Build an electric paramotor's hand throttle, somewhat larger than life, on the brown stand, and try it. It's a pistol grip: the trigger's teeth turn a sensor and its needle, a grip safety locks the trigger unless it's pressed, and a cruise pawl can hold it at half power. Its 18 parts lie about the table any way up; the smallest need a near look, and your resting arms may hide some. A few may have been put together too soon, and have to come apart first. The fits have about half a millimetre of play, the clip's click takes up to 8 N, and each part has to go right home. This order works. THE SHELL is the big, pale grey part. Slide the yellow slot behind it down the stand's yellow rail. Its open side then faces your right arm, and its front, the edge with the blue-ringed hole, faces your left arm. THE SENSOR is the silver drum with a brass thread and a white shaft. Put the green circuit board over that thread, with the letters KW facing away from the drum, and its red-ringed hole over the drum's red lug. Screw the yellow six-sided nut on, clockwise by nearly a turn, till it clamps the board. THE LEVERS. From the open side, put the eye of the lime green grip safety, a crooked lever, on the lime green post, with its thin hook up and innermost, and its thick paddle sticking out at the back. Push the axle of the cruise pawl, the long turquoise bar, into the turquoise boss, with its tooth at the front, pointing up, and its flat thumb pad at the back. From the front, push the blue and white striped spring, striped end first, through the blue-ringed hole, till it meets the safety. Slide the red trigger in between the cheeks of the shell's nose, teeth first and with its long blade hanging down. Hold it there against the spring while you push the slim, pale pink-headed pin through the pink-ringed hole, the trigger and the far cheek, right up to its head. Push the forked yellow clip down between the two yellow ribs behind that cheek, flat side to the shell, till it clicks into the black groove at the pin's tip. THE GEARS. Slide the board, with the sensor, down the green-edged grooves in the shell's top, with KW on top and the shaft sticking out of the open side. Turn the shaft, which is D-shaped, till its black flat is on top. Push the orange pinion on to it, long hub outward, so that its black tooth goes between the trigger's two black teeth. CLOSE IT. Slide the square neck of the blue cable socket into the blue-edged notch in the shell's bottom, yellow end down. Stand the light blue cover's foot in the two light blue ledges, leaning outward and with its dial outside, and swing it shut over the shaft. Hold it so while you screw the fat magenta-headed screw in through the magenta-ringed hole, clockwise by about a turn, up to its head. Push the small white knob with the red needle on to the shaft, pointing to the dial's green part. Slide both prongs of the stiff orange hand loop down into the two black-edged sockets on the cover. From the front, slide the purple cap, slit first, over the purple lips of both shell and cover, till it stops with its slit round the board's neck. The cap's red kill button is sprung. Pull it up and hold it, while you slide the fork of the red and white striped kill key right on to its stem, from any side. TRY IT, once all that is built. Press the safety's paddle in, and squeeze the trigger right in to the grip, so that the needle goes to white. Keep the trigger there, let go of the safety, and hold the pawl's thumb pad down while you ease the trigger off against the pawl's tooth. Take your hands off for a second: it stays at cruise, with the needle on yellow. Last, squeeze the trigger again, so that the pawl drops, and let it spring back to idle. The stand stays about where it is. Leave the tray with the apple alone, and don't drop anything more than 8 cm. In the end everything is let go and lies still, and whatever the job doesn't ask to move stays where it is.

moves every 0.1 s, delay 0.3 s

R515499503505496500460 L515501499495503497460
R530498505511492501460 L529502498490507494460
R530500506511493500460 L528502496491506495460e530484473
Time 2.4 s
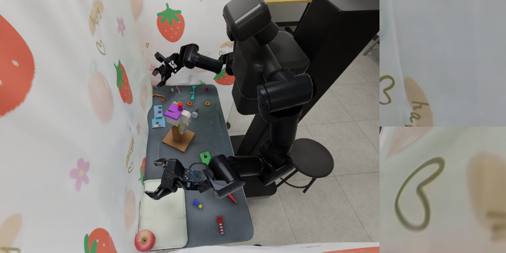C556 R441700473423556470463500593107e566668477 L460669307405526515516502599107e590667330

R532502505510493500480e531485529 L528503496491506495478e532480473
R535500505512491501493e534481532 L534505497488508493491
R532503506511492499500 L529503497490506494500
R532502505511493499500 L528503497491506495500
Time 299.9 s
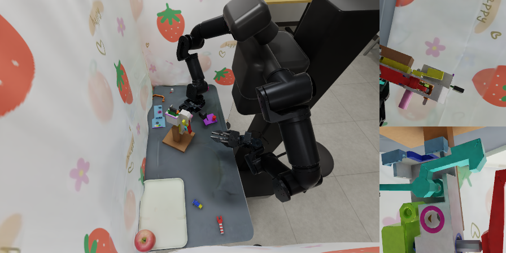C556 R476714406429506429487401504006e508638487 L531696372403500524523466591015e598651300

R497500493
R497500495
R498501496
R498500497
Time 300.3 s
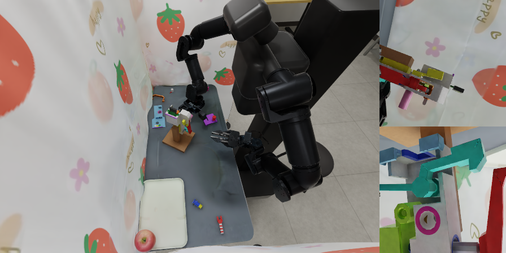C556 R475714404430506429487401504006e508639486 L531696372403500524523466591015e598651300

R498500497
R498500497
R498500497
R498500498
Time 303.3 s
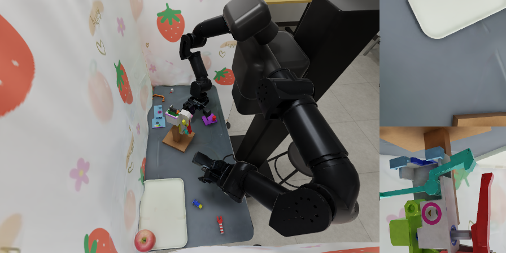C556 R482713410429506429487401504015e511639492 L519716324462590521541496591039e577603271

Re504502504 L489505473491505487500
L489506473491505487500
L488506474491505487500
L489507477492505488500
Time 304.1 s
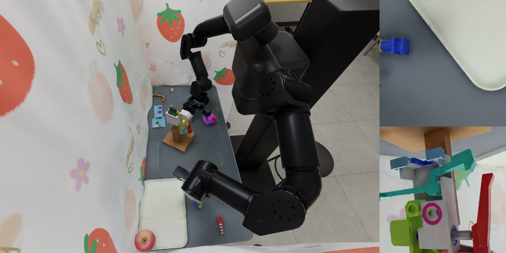C556 R482713410429506429487401504015e512639493 L515722300504600496556501583039e565620276

L501509498499501497500
L500508497
L500507499499501498500
L500507498
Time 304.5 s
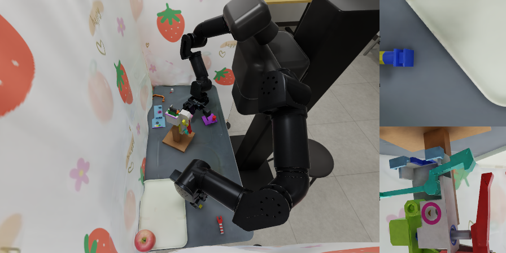C556 R482713410430506429487401504015e512639493 L515726296511599491558500582039e560625278

L500507499499501498500e490499502
L500506498e490498502
L498503499
hold
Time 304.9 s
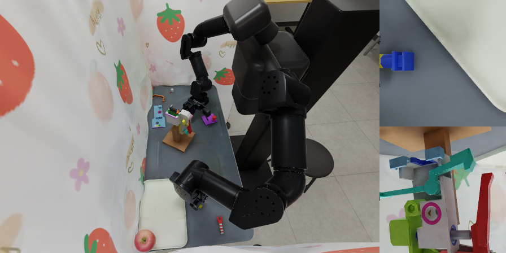C556 R482713410430506429487401504015e512639493 L515729295514598490559500581039e558626279

hold
L499500502
L499500502
hold
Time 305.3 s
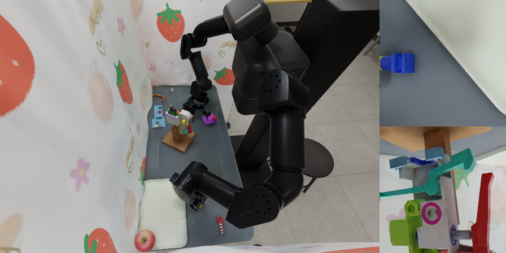C556 R482713410430506429487401504015e512639493 L515730294515598489559500581039e557626279

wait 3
L501507500
L502512499500499500500
L504510498
L504509498
L503509498
L504509499
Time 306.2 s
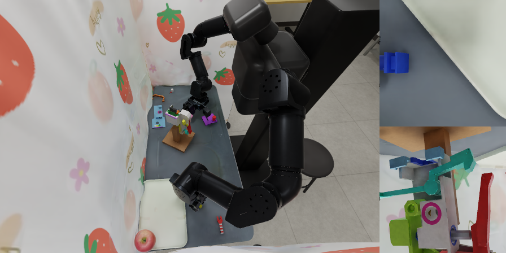C556 R482713410430506429487401504015e512639493 L515732294514598489558500581039e556627280

L503507499
L503507499
L503507499e495499501
L503507499e495499501
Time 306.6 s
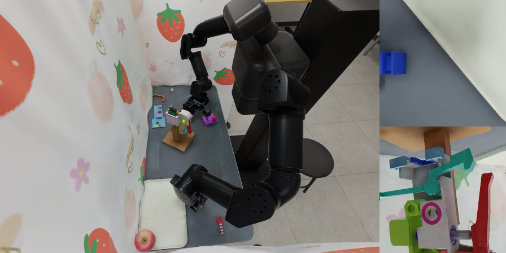C556 R482713410430506429487401504015e512639493 L515736294514598489558500581039e556628281

L500503497
L499500498
hold
hold
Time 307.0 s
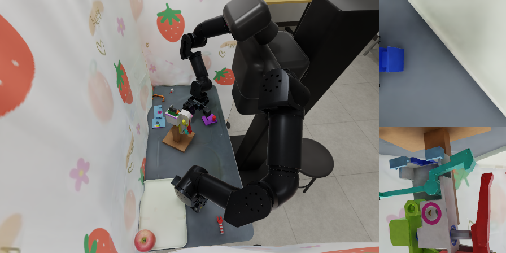C556 R482713410430506429487401504015e512639493 L516738294515598489558500581039e555628281

L500500499499500500461
L500500499499500500461
L501500500500500500473
L501500500500500500485
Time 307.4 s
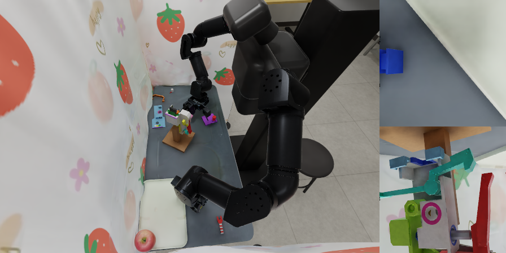C556 R482713410430506429487401504015e512639493 L516738293515598489558500581033e555628281

L501500500500500499485
L501500500500500499485
hold
hold
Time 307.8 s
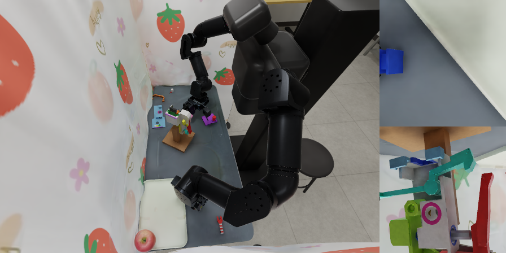C556 R482713410430506429487401504015e512639493 L516738293515598489558500581017e555628281

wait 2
R498500500505497498500 L500486505501500502490
R496499501510495496500 L500472509502500504490
R493495501509495498500 L499471508502500504490
R493494500508495499500 L500483518504499506490
R494496500510495498500 L501491531506499509490
